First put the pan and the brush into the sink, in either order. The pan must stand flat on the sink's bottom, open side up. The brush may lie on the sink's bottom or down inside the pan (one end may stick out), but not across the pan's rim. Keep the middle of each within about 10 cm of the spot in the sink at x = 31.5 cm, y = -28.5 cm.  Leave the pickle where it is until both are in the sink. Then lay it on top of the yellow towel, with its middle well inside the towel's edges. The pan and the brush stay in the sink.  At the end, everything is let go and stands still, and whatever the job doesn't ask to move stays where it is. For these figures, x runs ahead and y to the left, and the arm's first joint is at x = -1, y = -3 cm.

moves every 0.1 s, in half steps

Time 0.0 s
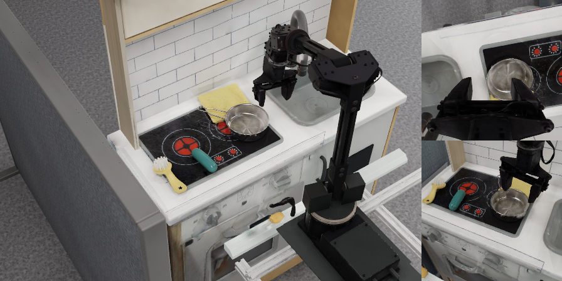C547 R537735497496600497408495461051

R489510514500472500477
R474518525500446500477
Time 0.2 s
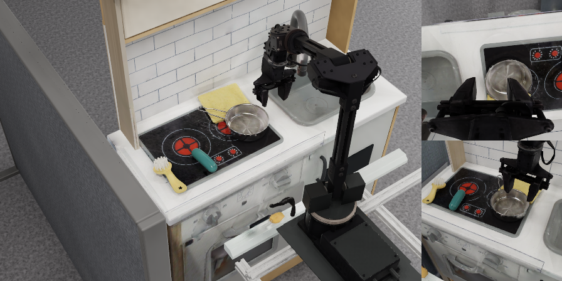C547 R536736499496600496414495449035

R467526532500438500488
R467528530500436500500
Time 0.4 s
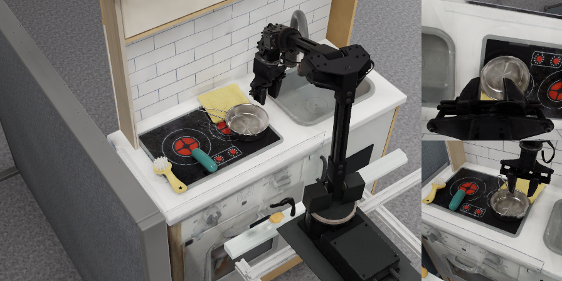C547 R533738502497600496429495430028

R469528530500436498500
R469528530502436498500
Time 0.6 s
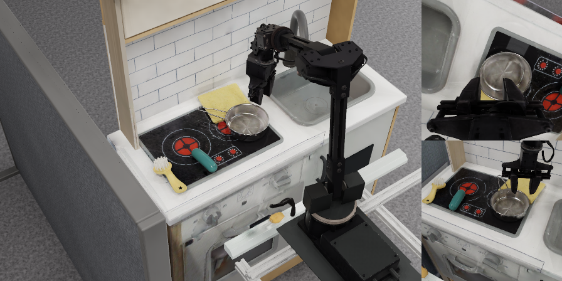C547 R531741505498600496448496415028

R470530529502438500500
R470530527500442500500
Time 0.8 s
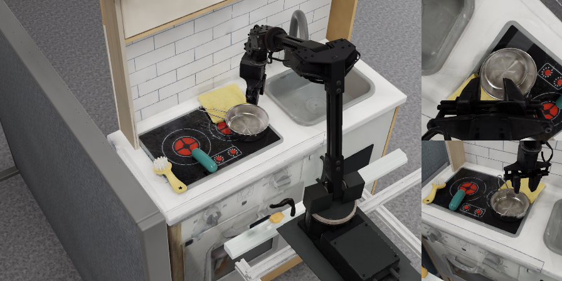C547 R528744508499600497469497405028

R475526523500450500500
R478524520502456500500
